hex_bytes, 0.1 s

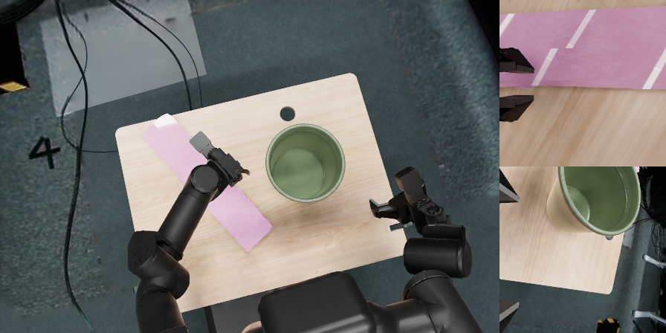R 360 1232 169, -28 82 50, 86 -2 51, 107. L -67 1422 231, 0 100 0, 73 1 68, 29. Camera 1457, 0 98 18, 100 0 0

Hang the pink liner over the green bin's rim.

8008008008008008000007F97FA81A7E78067FDB82
